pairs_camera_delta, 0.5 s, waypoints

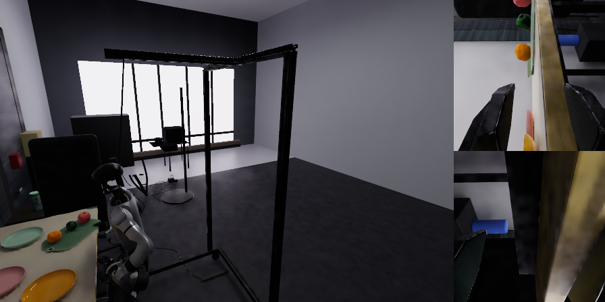R -858 525 1465, -94 9 -32, 0 -97 -26, 82. L -632 565 1150, -79 -16 60, 0 96 26, 40. Camera 850, 0 -97 -26

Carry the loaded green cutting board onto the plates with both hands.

R: position x=+26 y=-3 z=+34 rotation rx=+0.7 ry=+1.6 rz=-1.5 | L: position x=+0 y=+0 z=+0 rotation rx=+0.0 ry=+0.0 rz=-0.1 grip=-1
